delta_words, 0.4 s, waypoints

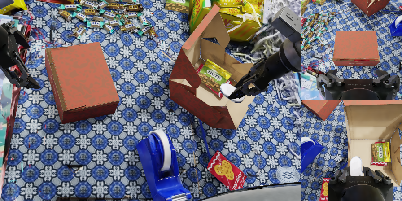R 388 719 460, -24 97 6, 52 7 85, 34. L -65 723 455, 49 85 17, 34 0 -94, 101. Camera 855, 22 85 48, 97 -25 0

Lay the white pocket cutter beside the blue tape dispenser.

R left 37 down 6 near 133 tipaway 3 cw 1 tipright 2 close 6 L right 0 tipaway 0 open 1
